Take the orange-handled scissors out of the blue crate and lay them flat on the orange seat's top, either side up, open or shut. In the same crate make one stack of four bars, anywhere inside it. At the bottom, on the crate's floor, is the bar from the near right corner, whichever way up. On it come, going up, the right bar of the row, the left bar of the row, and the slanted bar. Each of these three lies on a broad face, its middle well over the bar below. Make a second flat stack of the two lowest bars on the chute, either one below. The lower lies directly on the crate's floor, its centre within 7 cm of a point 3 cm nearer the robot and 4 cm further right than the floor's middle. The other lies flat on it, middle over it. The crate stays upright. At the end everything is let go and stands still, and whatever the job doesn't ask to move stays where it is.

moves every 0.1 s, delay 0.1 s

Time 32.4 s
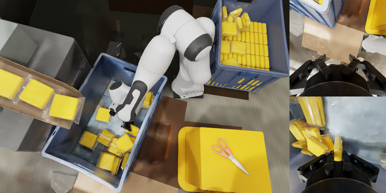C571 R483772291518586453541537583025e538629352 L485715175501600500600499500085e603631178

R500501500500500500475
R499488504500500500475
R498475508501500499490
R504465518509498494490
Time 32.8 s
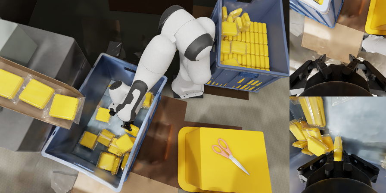C571 R482770292518586453541537583025e540629353 L485715175501600500600499500085e603631178

R512466525517496490490
R516475528522495488490
R514478525521496488490
R513480526522496488490
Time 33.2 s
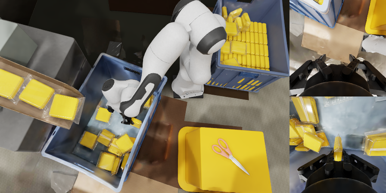C571 R487758301532591474540512591025e550625357 L485715175501600500600499500085e603631178

R512479526522496488490
R512481528522497489490
R512484529522497490490
R512490532523496492490
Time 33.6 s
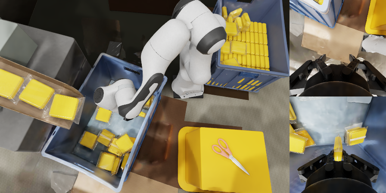C571 R493751312547588504534477591025e549625357 L485715175501600500600499500085e603631178

R512492532523496492490
R511495534524497493490
R509498537524498494490
R509501538523497496490
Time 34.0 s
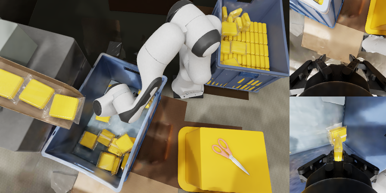C571 R499748326555576534526445579025e544627355 L485715175501600500600499500085e603631178

R510502537523497496490
R506507525515498497490
R502512513506499499490
R498510506
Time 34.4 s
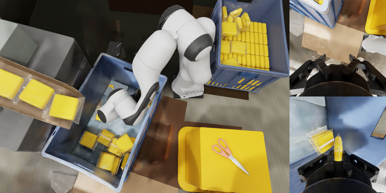C571 R502752338557562553521426564025e538630352 L485715175501600500600499500085e603631178

R500505507
R500502503
R499500502
R499499502
